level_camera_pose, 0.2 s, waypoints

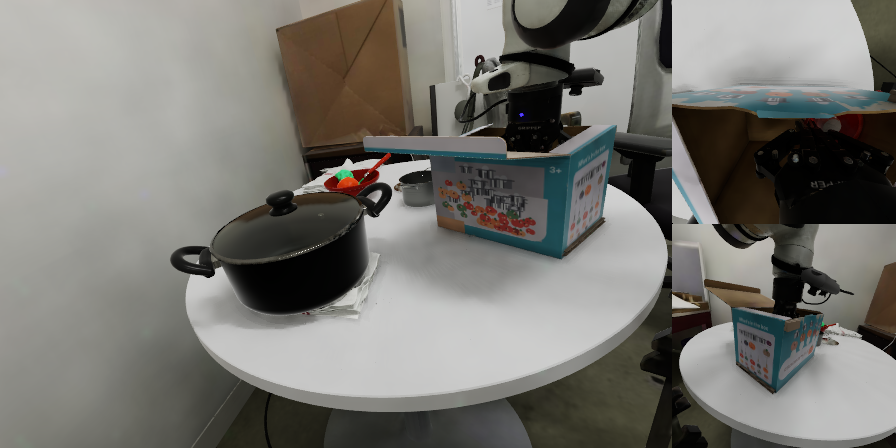R 300 237 546, -1 100 0, 60 0 -80, 6. Camera 313, -9 40 91, 98 21 0
R575559386499600500560500420006

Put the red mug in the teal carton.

R574561387500600500560500420000
